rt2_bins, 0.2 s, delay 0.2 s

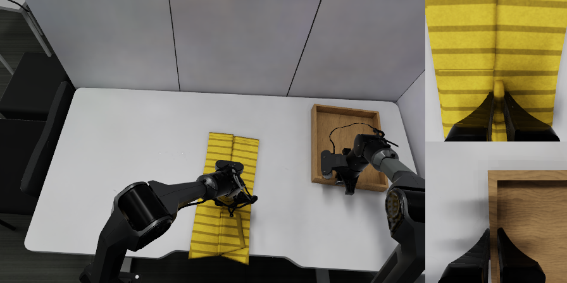R 361 -321 35, -2 1 -100, 100 -8 -2, 8. L 271 28 26, 10 0 -100, -9 -100 -1, 12. Camera -50 50 960, 49 3 -87, 7 -100 0

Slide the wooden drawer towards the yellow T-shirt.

0 128 128 128 128 128 128 255 128 128 128 128 128 128 255
